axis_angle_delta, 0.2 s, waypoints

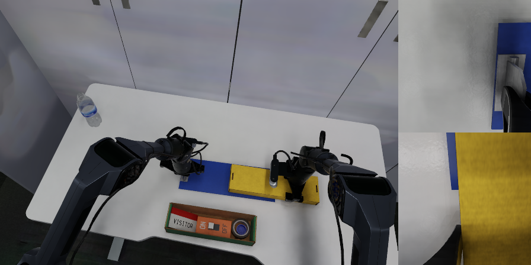R 423 -247 27, 0 3 -100, 100 3 0, 91. L 401 114 27, 8 0 -100, 5 -100 0, 3. Camera 17 -16 958, 51 10 -85, 19 -98 0

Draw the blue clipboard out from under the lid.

right rotation: -0.13 -0.75 -0.65 0.1; gripper: 7.8
left position: 0.0 -2.5 0.0; rotation: -0.72 0.29 -0.63 0.3; gripper: 0.0
